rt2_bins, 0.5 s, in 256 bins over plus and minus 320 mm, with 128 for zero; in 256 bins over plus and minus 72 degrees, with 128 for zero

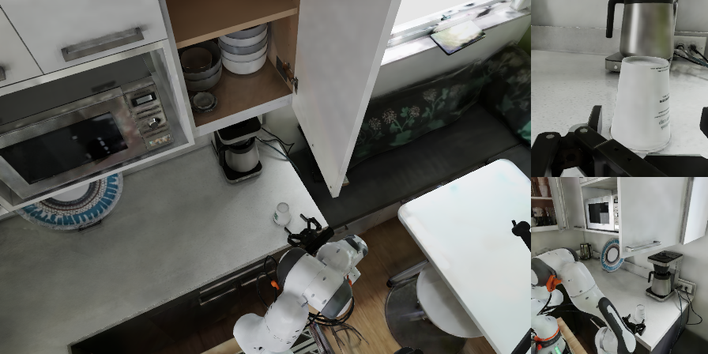R 428 -312 57, 95 30 -7, 30 -95 0, 87. Camera -164 77 1529, 48 -22 -85, -41 -91 0

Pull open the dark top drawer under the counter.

0 123 130 128 124 128 130 118
